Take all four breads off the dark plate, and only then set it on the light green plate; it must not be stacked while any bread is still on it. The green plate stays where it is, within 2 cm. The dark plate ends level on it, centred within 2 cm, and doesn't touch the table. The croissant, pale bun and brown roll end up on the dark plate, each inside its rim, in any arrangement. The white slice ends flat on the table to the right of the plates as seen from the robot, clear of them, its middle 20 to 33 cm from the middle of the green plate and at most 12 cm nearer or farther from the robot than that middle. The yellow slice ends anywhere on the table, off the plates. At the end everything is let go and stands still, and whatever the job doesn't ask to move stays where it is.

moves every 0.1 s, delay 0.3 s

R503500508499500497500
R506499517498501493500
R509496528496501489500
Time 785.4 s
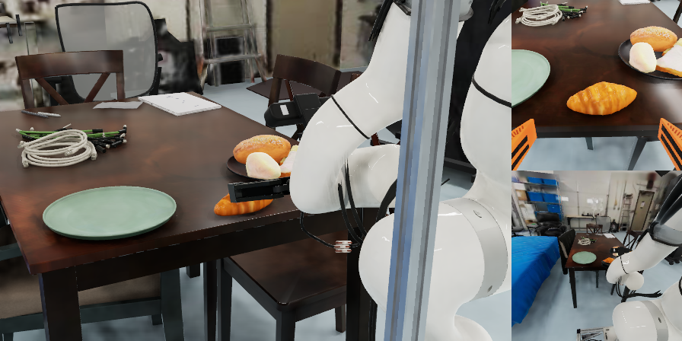C519 R505601533459533585590498544142

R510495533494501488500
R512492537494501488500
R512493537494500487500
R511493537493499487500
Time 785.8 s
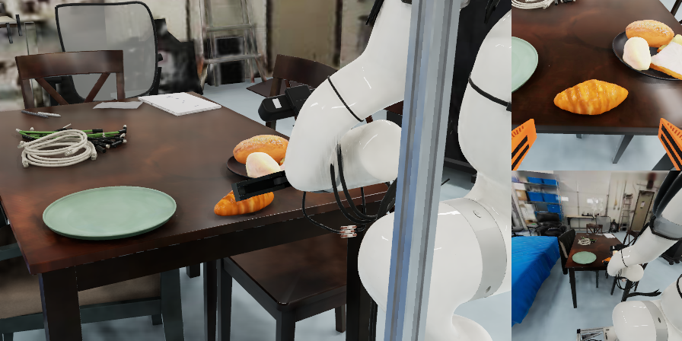C519 R508601542465545582589487544142

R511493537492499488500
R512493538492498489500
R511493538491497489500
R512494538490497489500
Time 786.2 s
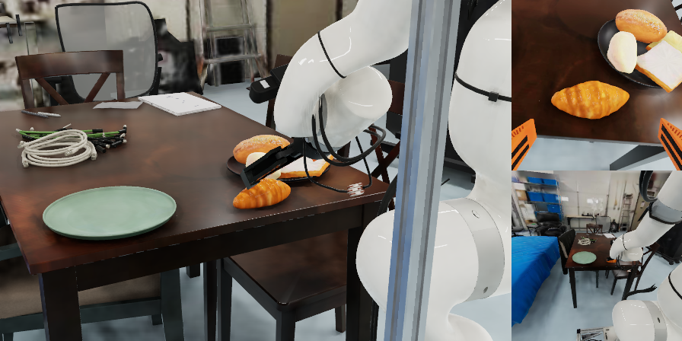C519 R513600555474560576584476548142

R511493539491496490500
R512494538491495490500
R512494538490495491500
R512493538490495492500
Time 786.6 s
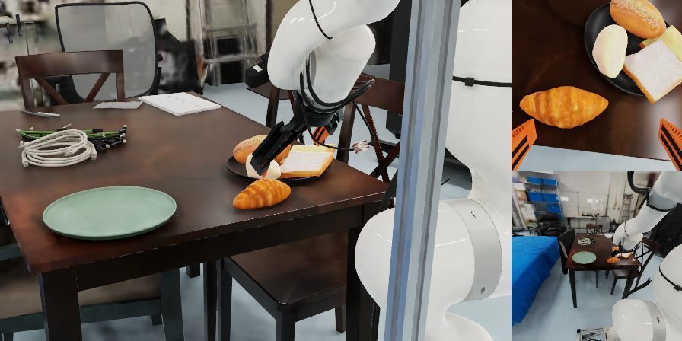C519 R517599569481574565577470557142

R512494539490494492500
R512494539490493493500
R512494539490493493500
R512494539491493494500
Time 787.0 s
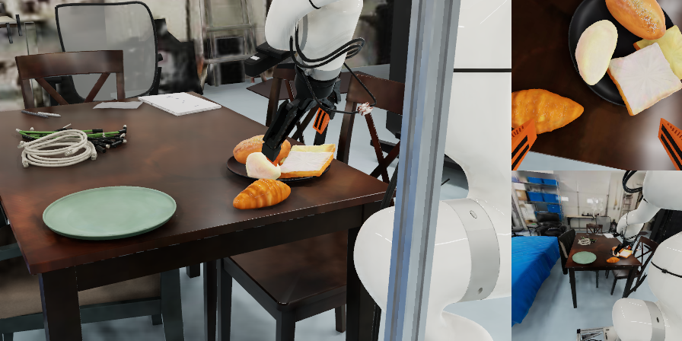C519 R522598583487585550567470568142

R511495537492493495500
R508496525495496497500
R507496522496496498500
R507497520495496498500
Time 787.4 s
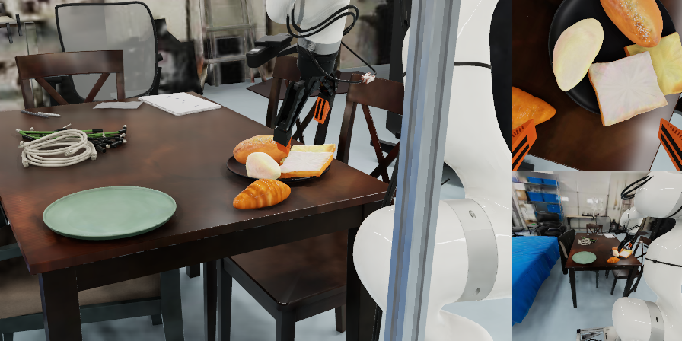C519 R526597596490593536556475579142

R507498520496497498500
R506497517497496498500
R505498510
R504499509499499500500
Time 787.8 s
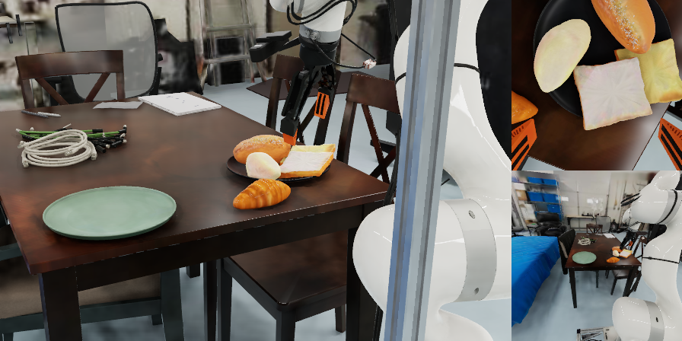C519 R528596603491595529550479584142

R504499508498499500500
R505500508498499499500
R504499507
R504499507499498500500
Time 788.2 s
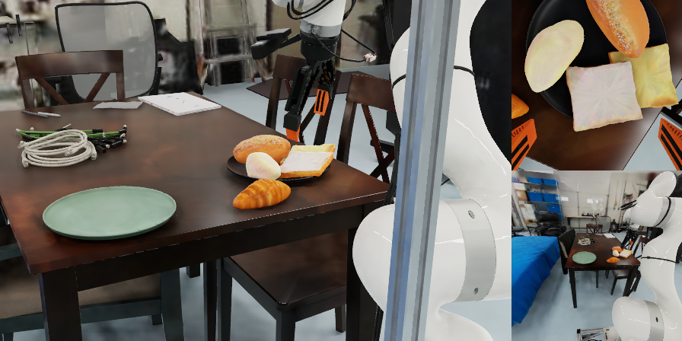C519 R529596607491596526547481586142

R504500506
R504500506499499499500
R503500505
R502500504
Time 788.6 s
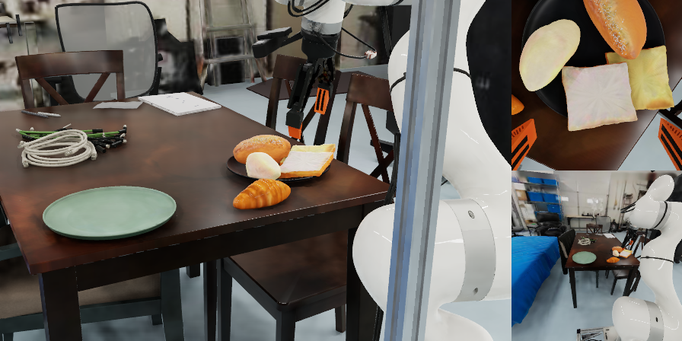C519 R530596609491597524545482587142

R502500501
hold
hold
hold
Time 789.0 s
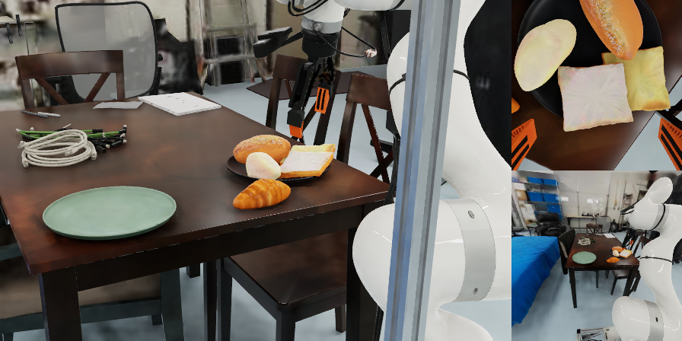C519 R530596611492597523545483588142

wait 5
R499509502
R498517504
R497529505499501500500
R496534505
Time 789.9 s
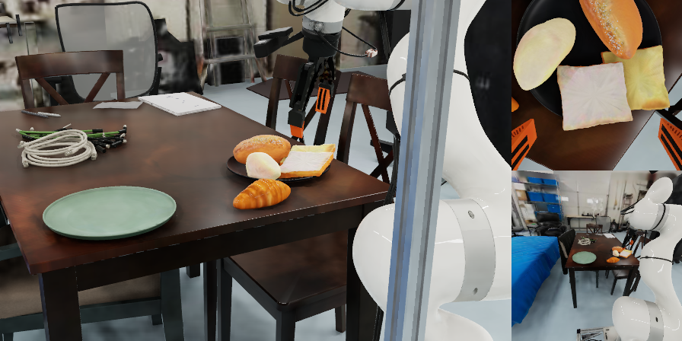C519 R530596611492597523545482588142

R497523503
R497520501
R496521503500501500500
R496524501
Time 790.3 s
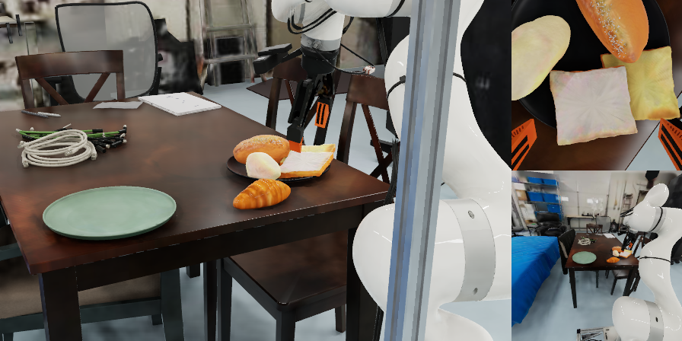C519 R530607613492597522545483588142

R495518501
R495513501
R495512500
R495511500
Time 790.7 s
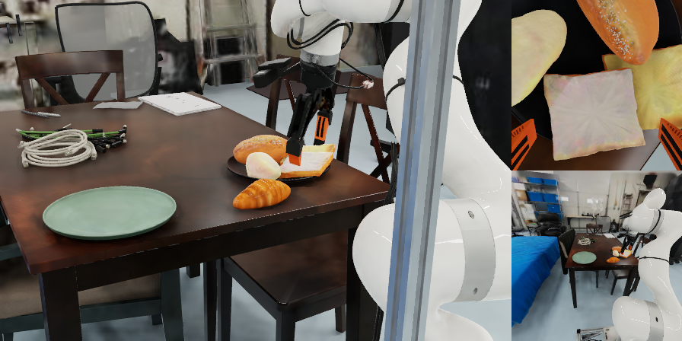C519 R530615614493597522546483587142

R495509499
R495507500
R495506500
R495506500
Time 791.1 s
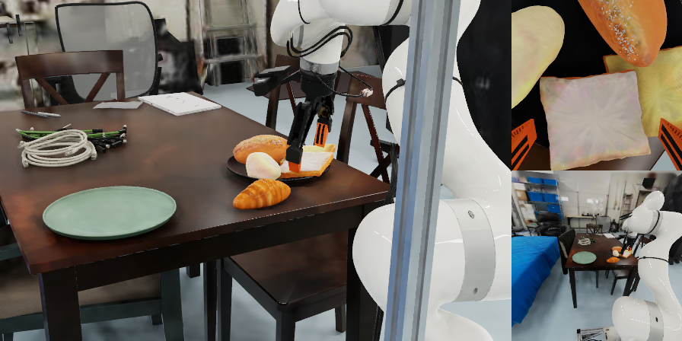C519 R530619614493597522546483587142

R495506500
R495506500
R495504499500500501460
R495502499500500501460
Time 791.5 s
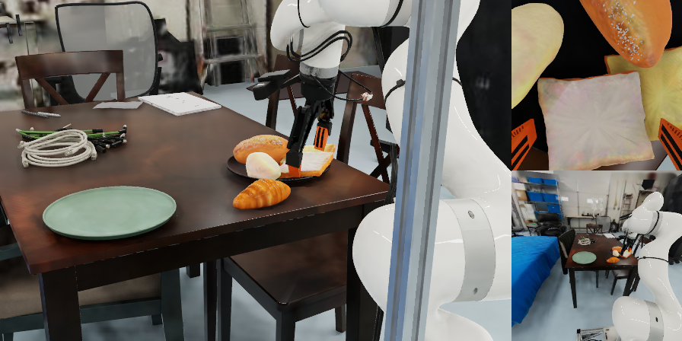C519 R530621614493597522546483587142

R496500500500500500460
R497500500500500500460
R496500500500499500460
R496501499500499500460
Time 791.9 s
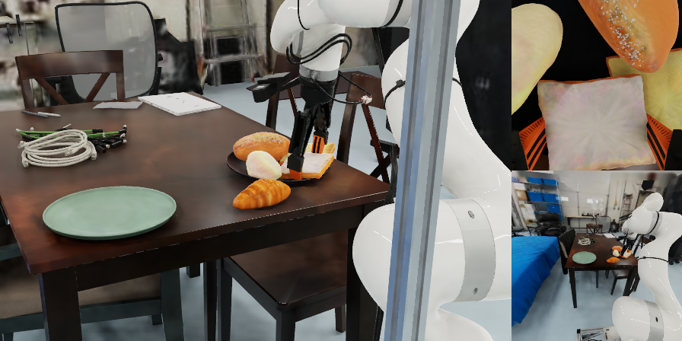C519 R530621614492597522547484587111

R497501499500500500460
hold
hold
hold
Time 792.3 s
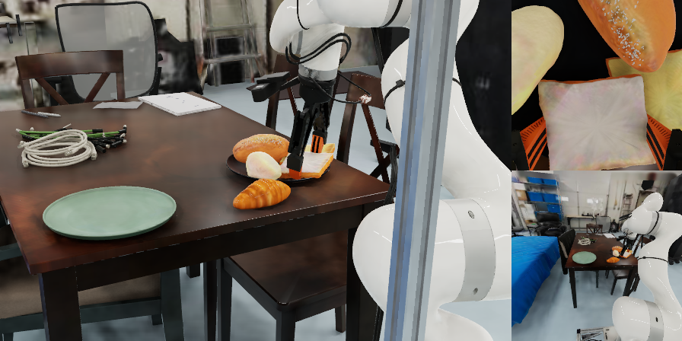C519 R529621614492597523546483587111

hold
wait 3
R500491500
R500482500
R498470501
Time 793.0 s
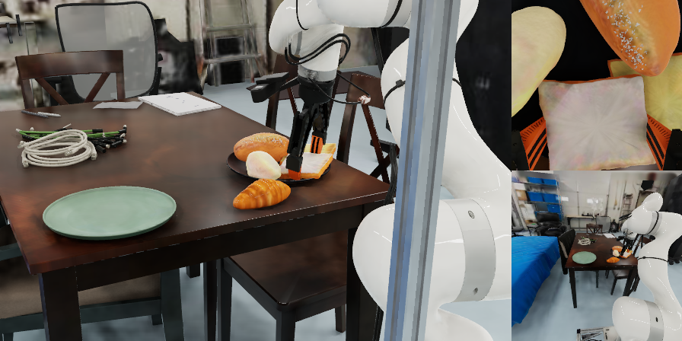C519 R529622614492597522546483587111

R495463501
R484462496500501501490
R476464491500502502490
R470474488500502502490
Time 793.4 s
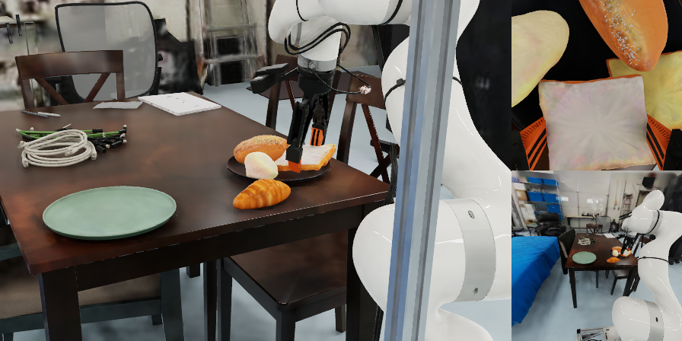C519 R528613613493597522546484587111

R469483487499502502490
R468490485498502503490
R468493485499503503490
R468496484499503502490
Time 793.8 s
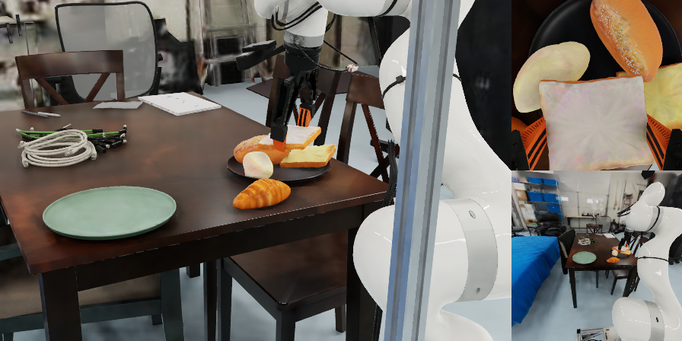C519 R517602608491597520550487586111

R468498484499502502490
R469498485499502502490
R468498485499502502490
R467499485499502502490
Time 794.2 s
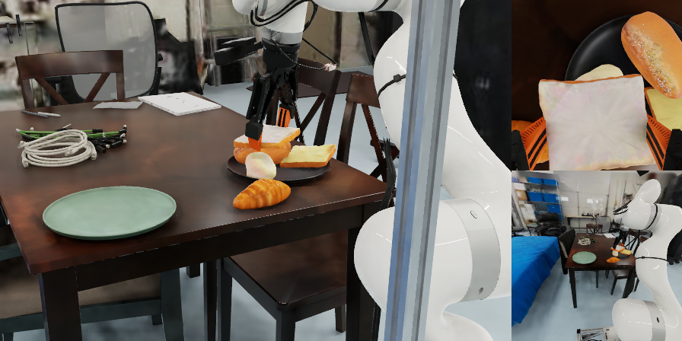C519 R504601601488598519553490584111

R468501485499503503490
R468502485499503503490
R469503485499502502490
R470509486499502502490
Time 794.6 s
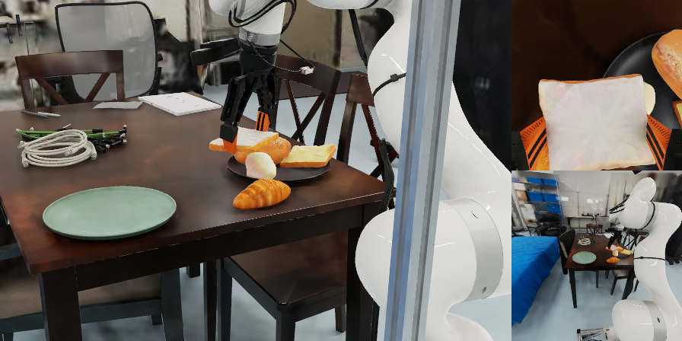C519 R490601594486597517557494582111

R472515487499502502490
R473519487498502502490
R479525490
R487527494
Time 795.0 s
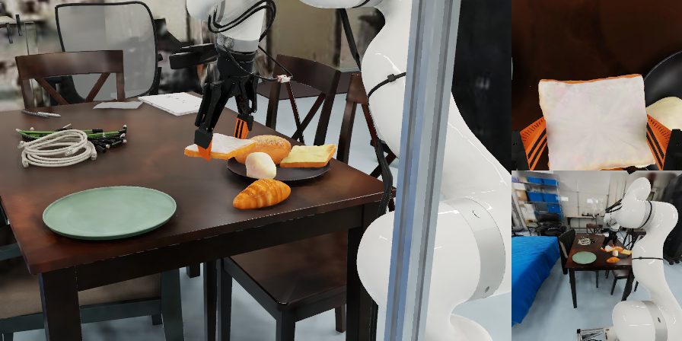C519 R478605588484597516560497580111

R492524495
R496520498
R499517500
R500514500500501501490
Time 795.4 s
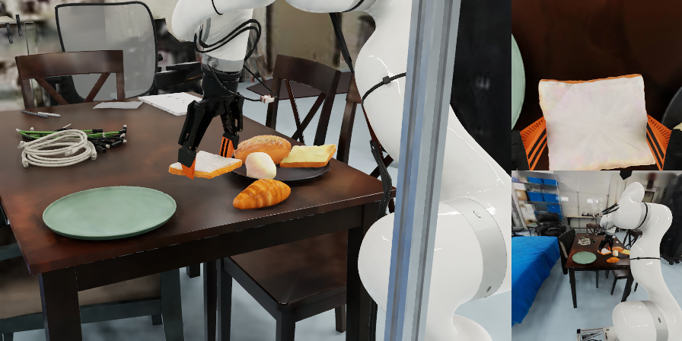C519 R472615585483597515561498579111

R500511500
R501509501
R501507501
R501506502
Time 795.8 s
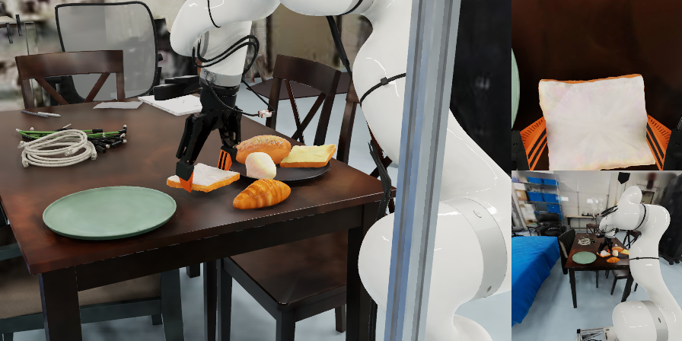C519 R471621585482597515561499579111

R501505502
R501505502
R501505502
R501504502
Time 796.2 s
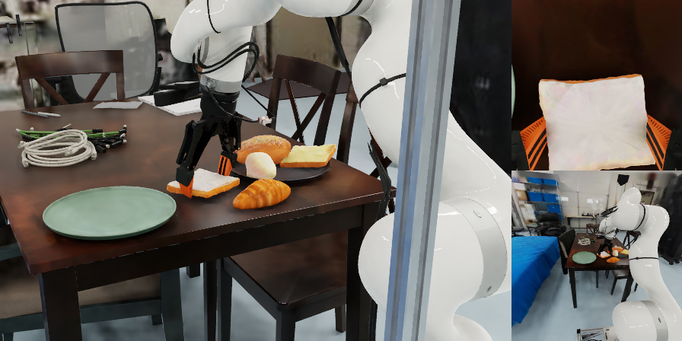C519 R471624584482597515561499579111

R501502501
hold
R501500502
R501499502
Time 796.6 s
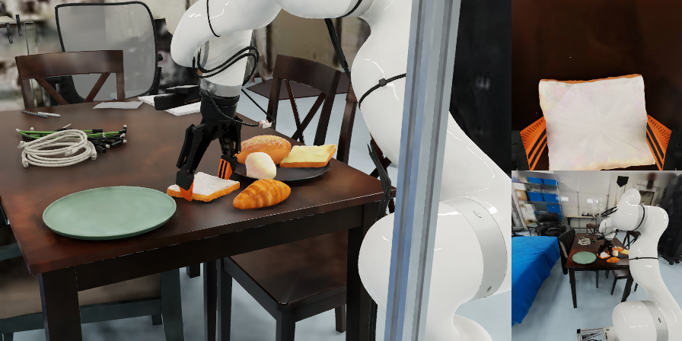C519 R471625584482597515561499579111

R501499502
R501499502
R501499502
R501499502
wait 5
R500500500500500500524
R500500500500500500524
R500500500500500500520
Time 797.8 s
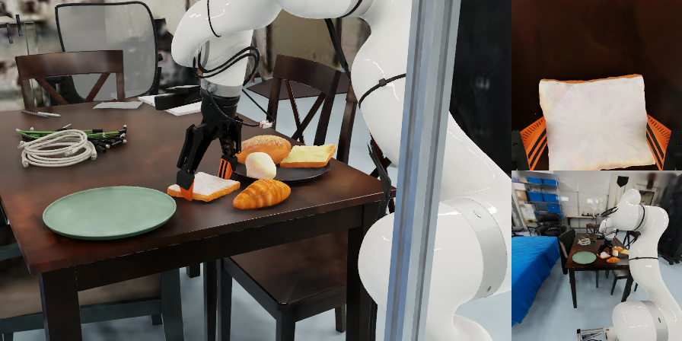C519 R471625585482597515561499579111

R500500500500500500505
hold
hold
hold
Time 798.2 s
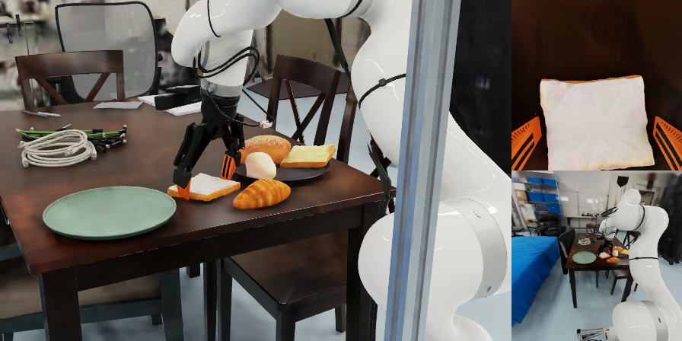C519 R471625585482597515561499579133

R501492499
R501483499
R504471501500501500500
R507465502500503500500
R518459508500508500493
R528457512500512500493
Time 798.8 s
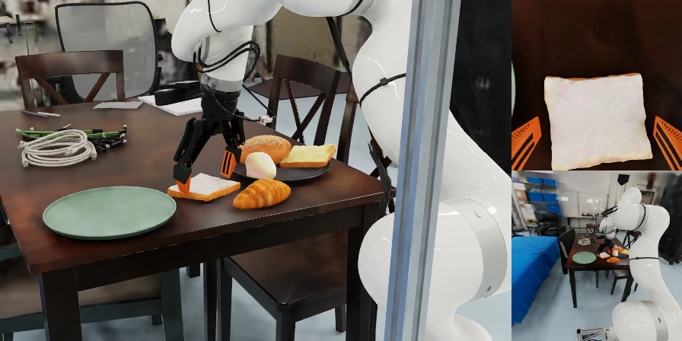C519 R472620584482597514562499579134

R536461518500516500487
R540467519500518499491
R537476518500516499487
R529481515500513500491
